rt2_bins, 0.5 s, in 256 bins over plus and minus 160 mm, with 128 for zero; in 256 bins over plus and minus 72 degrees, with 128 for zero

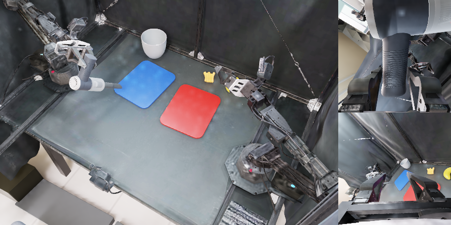R 124 -239 316, 49 87 -2, 63 -37 -68, 62. L -70 202 289, -26 -97 -5, 79 -18 -59, 41. Camera -613 -455 1093, 51 30 -81, 51 -86 0

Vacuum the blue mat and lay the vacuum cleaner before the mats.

0 128 128 128 128 128 128 0 119 62 165 166 138 137 255
